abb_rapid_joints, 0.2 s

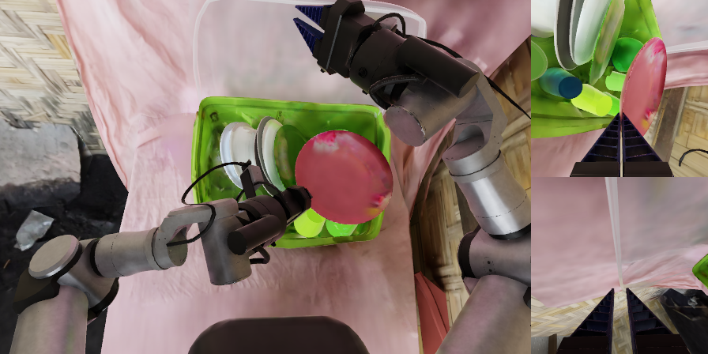R joints -76 -63 35 -88 -75 40 22, 637 -114 482, 83 48 -28, -33 3 -94, 21. L joints -61 25 -49 -115 37 70 -28, 385 -157 216, 46 -61 -64, 33 -56 76, 5. Camera 149 14 945, 37 -11 -92, -4 -99 10
T_ROB_R: MoveAbsJ [-76.5,-63.1,34.8,-87.7,-75.3,39.7,22.1], vmax, fine, tool0;
T_ROB_R: g_MoveTo 20.9;
T_ROB_L: MoveAbsJ [-60.9,25.5,-49.1,-114.8,36.6,70.4,-28.2], vmax, fine, tool0;
T_ROB_L: g_MoveTo 4.7;

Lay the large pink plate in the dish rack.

T_ROB_L: MoveAbsJ [-61.3,21.6,-48.4,-111.9,33.6,72.2,-31.1], vmax, fine, tool0;
T_ROB_L: g_MoveTo 0.0;
